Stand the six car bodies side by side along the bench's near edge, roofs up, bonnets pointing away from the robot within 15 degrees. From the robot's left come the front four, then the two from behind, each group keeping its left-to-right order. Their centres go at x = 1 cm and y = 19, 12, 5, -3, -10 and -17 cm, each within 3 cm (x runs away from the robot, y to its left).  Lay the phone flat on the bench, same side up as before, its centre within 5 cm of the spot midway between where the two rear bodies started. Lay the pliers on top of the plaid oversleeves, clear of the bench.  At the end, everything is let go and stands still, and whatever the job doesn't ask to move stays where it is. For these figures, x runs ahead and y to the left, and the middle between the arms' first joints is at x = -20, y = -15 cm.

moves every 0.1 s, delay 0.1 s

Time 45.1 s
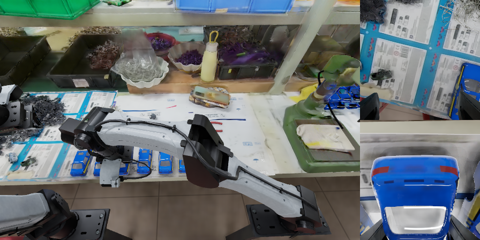C550 R453629323497596527400498496051 L388595328491594532596499529073

R500499500500501500515
R499485501500501503513
R500473500501500505500
R500456501502501508500
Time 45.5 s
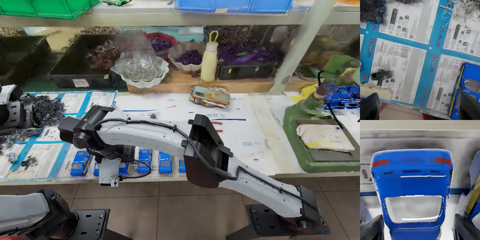C550 R453628323496596527400497496065 L388595328491594532596499529073

R501437501503501510500
R508433506502505511500
R514438511500509510500
R530455523496519506505
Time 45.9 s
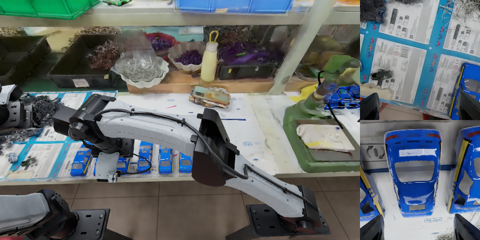C550 R454614323490595529400490498065 L388595328491594532596499529073

R544473535491528502505
R556485547488538503508
R561486551487544506506
R567486549488547509508
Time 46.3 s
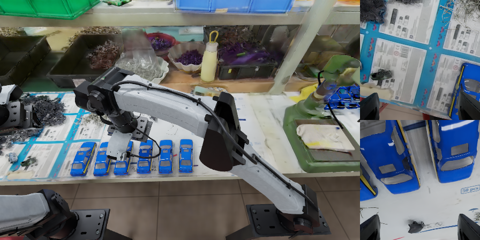C550 R469612336502597523403496525073 L388595328491594532596499529073

R567485547489549512505
R566485546491549515507
R565487545493549515505
R565488544494548516508
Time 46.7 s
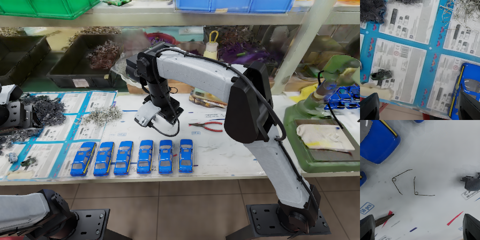C550 R492611356504599512428494569083 L388595328491594532596499529073

R565489544495548516506
R564489544497548517505
R564488544498548517500
R560489543500545516500
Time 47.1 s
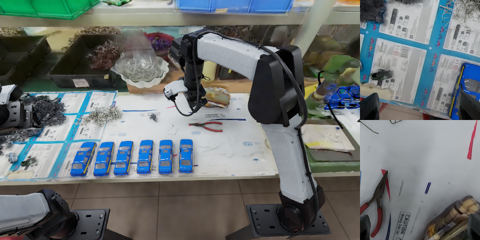C550 R516611375496599510472490596091 L388595328491594532596499529073

R555490544501543516500
R543491534502536514500
R532491527502530512500
R517495515500520509500
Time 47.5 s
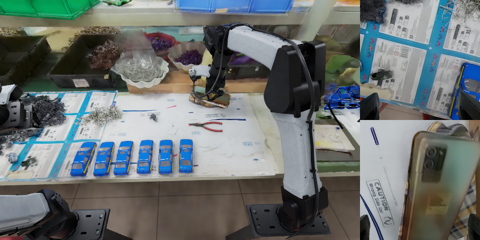C550 R536610390491599515516487598091 L388595328491594532596499529073

R506499506499513507500
R499501502499507506500
R497501500499504505500
R496502499499503504500
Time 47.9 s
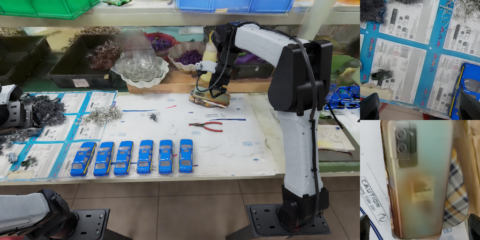C550 R540610393489598516528487595091 L388595328491594532596499529073

R497502499499502504500
R497502499499502504500
R497502498499502504500
R498502498498502503500
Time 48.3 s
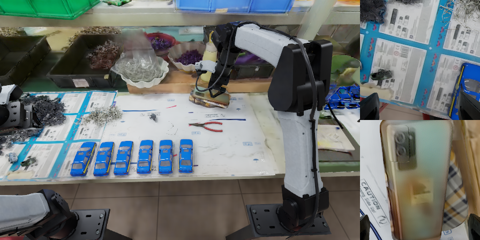C550 R539609393488598517529487595091 L388595328491594532596499529073

R500502497
R501501498
R502501498
R502501498
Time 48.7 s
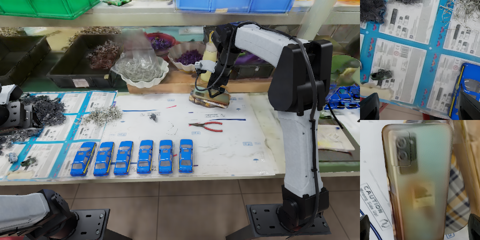C550 R538610393486598516531489594091 L388595328491594532596499529073

R501501498
R501501498
hold
R501504499
R501507500
R501514501
R500518505
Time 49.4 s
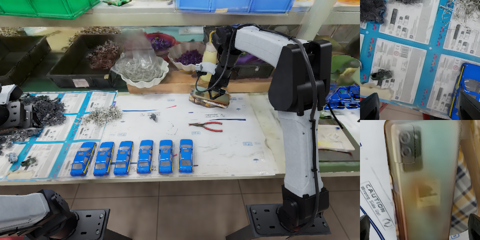C550 R539612392486598514531491595091 L388595328491594532596499529073

R499521506
R498523506
R497521505
R498520503
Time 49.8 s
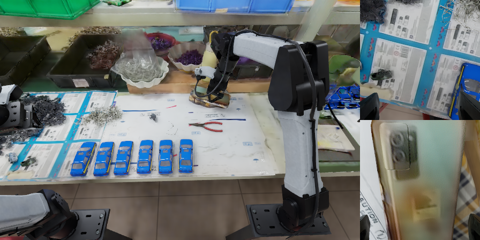C550 R538617393486598516531489594091 L388595328491594532596499529073

R498513503
R498508503
R498505503
R498504503
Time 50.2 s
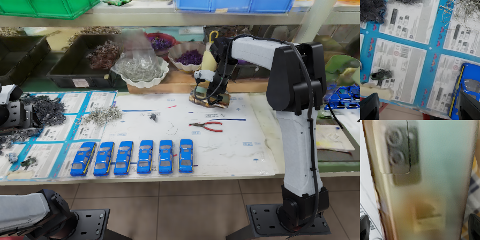C550 R538621393486598515531490594091 L388595328491594532596499529073

R498505503
R498505503
R498504502
R499502501
hold
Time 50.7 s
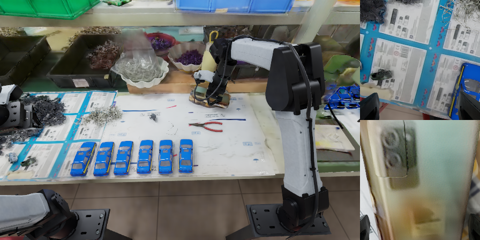C550 R538622394486598515531490594091 L388595328491594532596499529073

hold
hold
R500499501501499500460
R500499501501499500460
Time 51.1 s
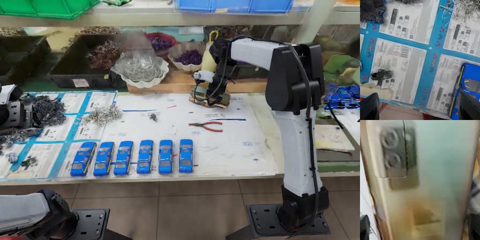C550 R538622394486598515531490594083 L388595328491594532596499529073

R500500500500499499460
R500499500500499499460
R499486503502500500460
R499474506504500501490
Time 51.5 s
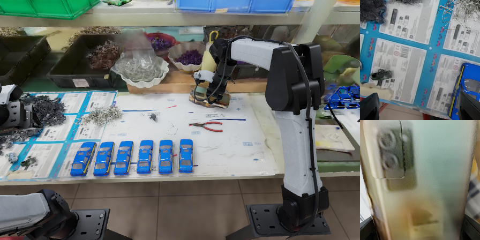C550 R538622394486598515531490594075 L388595328491594532596499529073

R504462505505500501490
R509452505506500501490
R531460496504499500490
R554467490502499499490
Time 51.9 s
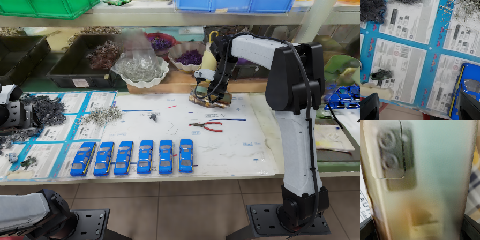C550 R540619392487598512531493595075 L388595328491594532596499529073

R573471483501499499490
R578473479500498499490
R575478477500495499490
R572482477500494499490
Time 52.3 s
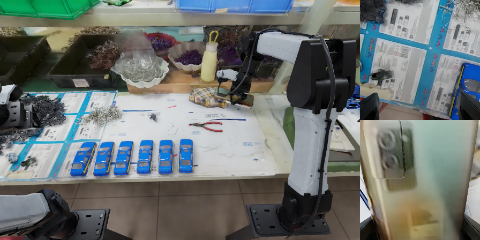C550 R564618387490599506535497594075 L388595328491594532596499529073

R561500479500493499490
R553514481499493500490
R530521489500493500490
R513523496502494500490
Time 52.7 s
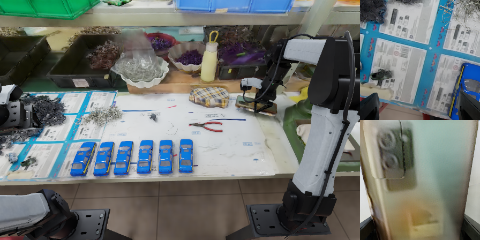C550 R586623380491600500535503594075 L388595328491594532596499529073

R502519499502495500490
R498517497500496500490
R498509498
R499502499
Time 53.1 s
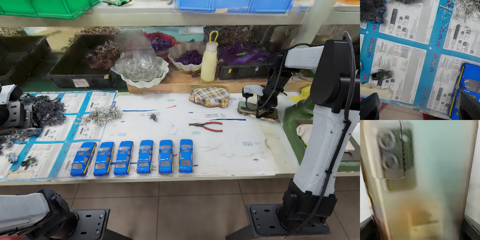C550 R589631380491600502532501595075 L388595328491594532596499529073

R498498499
R499498499
R499498499
R499498499
R498498499
R498498499
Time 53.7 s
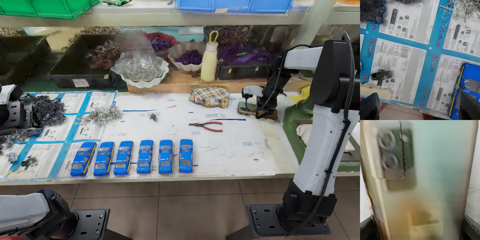C550 R589631380491600502531501595075 L388595328491594532596499529073

R499498499
R499498499
R499498499
R499498499
R499498499
R499498499500500500515
R500498500500500500515
R500484505503500500513
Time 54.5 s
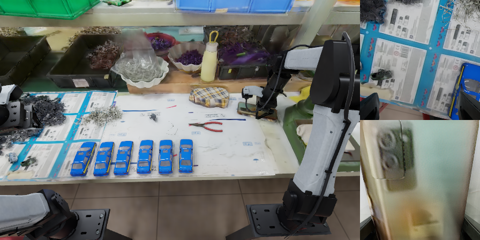C550 R588631380491600502530501595082 L388595328491594532596499529073

R502469510506500499500
R501452510506500499500
R501439513508501499500
R489439507508501501500
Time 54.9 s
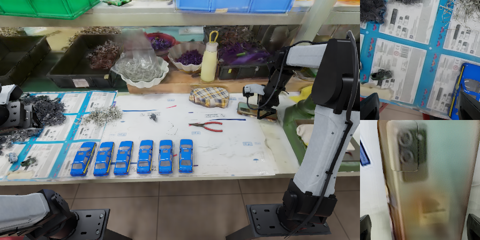C550 R588625378491600500529503596089 L388595328491594532596499529073

R476445498507500504500
R455463487506500508496
R441478483507501512500
R431491474505502515489
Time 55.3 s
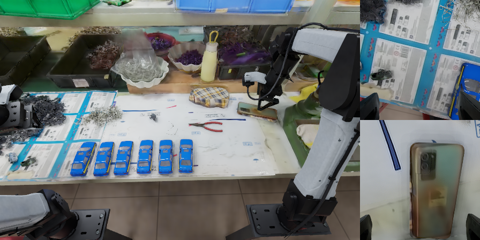C550 R576610373487599506524497597086 L388595328491594532596499529073

R429497472503503516491
R429502472502504517489
R429505472502505517493
R441510476501505515500
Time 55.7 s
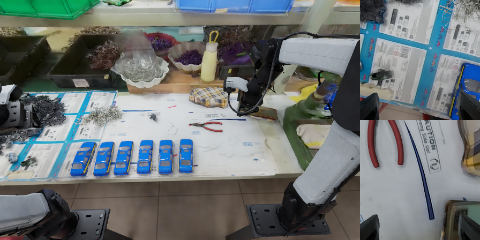C550 R553611364473596511520494598071 L388595328491594532596499529073

R453513480499506513500
R474515489496507509500
R487516494494506505500
R495509500496505503500
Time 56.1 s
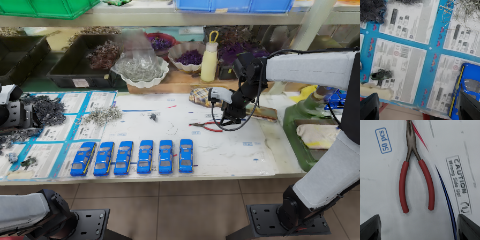C550 R542616358466593512522496598071 L388595328491594532596499529073

R496507502497504503500
R497506501497504503500
R497505501497503502500
R497505501497503502500
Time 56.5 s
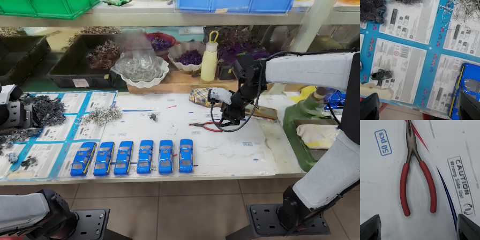C550 R542617358465593512523496597071 L388595328491594532596499529073

R497504502497503502500
R498504502497502502500
R498503502
R499500503
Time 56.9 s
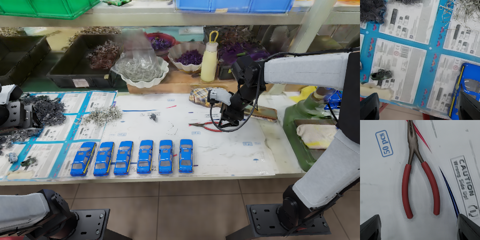C550 R541618357464593510525500597071 L388595328491594532596499529073

R500498504
R500497504
R500497504
R500497504
R500497503
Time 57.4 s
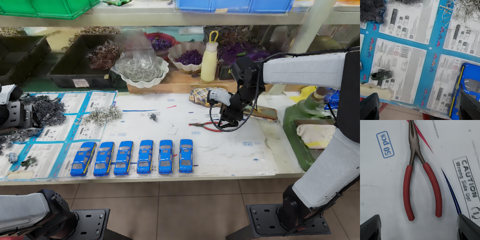C550 R541618357463593509525501597071 L388595328491594532596499529073

R500498502
hold
hold
hold
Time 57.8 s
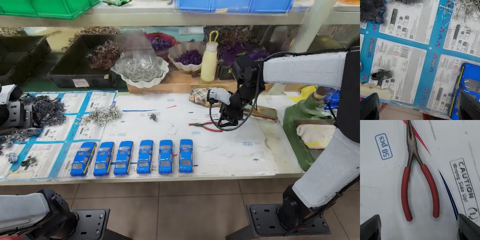C550 R541618358463593510525500597071 L388595328491594532596499529073

hold
R498504501
R495508502
R494516502
R493524500
R495530496
R499536489496501498500
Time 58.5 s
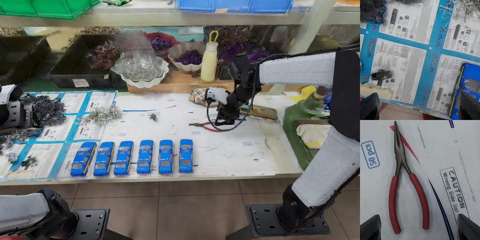C550 R538622363462591514525496597071 L388595328491594532596499529073

R502533486495501498500
R502527485495501498500
R502518487496500498500
R502514488496500498500
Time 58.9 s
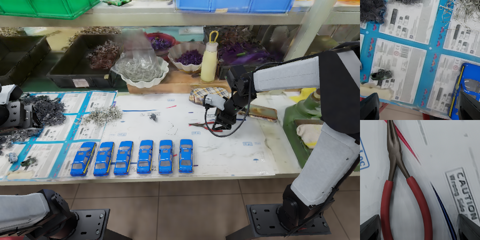C550 R538628362462592513526497597071 L388595328491594532596499529073

R502511488497500498500
R502511488497500498500
R502510488497500498500
R502510488496500498500
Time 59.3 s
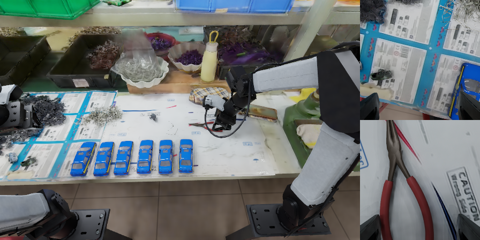C550 R538629362462592513526497597071 L388595328491594532596499529073

R502507491497500498500
R502505495
R502504496
R501502498
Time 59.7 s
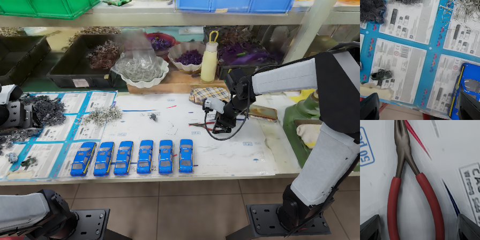C550 R538630359463592511526499597071 L388595328491594532596499529073

hold
hold
hold
hold
hold
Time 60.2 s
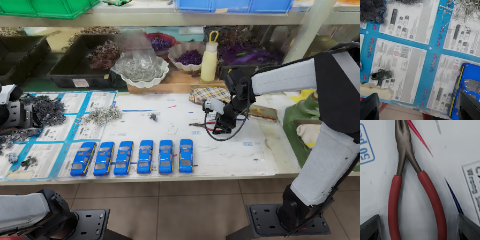C550 R539631359464593510526500597071 L388595328491594532596499529073

hold
hold
R500500501501500500460
R500500501501500500460
R500500500500500500460
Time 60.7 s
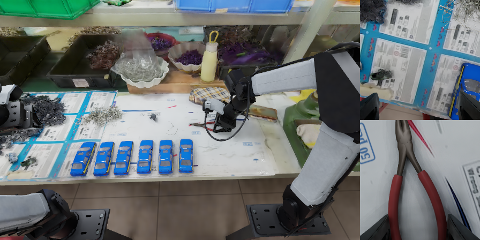C550 R539631359464593510526500597052 L388595328491594532596499529073

R500499500500500500460
R500500500500500500460
hold
R499484504503500501490
R498468508505500502490
R499453518506499502490
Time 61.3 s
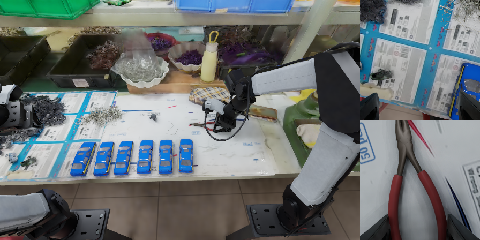C550 R539631358464593509526501597051 L388595328491594532596499529073

R500440531508498502490
R503438557513495504490
R508445572515492504490
R513467579514489504490
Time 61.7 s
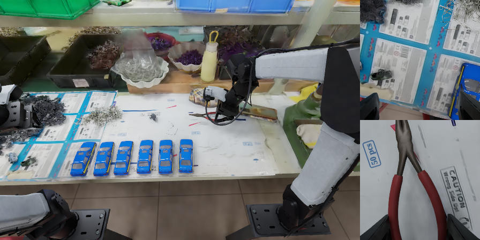C550 R539617366465593509524500597051 L388595328491594532596499529073

R514485576512487503490
R512495571511486504490
R511497569512486504490
R507500551510489504490
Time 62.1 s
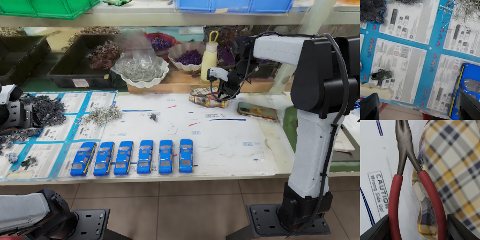C550 R544615390463592513516492598051 L388595328491594532596499529073

R504504534509491504490
R501506515505494504490
R500507507503496503490
R501501506503497503490
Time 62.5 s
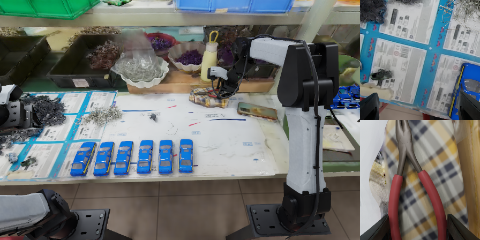C550 R545620399461591514509488599051 L388595328491594532596499529073

R501499504502498503490
R501499503502498503490
R502499503501499503490
R502499503501499503490
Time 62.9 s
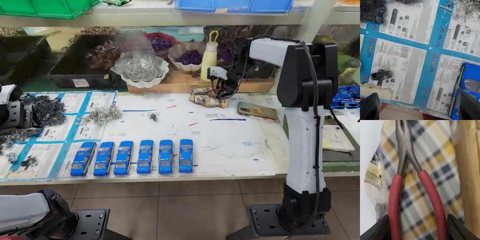C550 R545620399461591515508487599051 L388595328491594532596499529073

R502499502501499503490
R502499502
R501499502
hold
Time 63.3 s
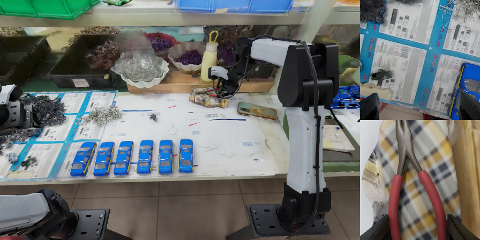C550 R545620400459590515508487599051 L388595328491594532596499529073

hold
hold
hold
hold
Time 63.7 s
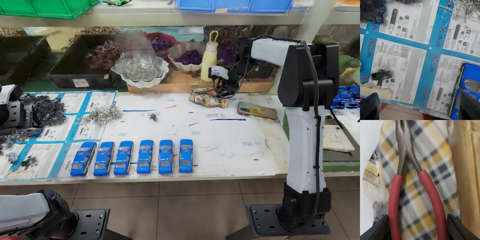C550 R545620400458589515508487599051 L388595328491594532596499529073

R500500500500500500515
R500500500500500500515
R500485503502500500513
R500470505505500500500
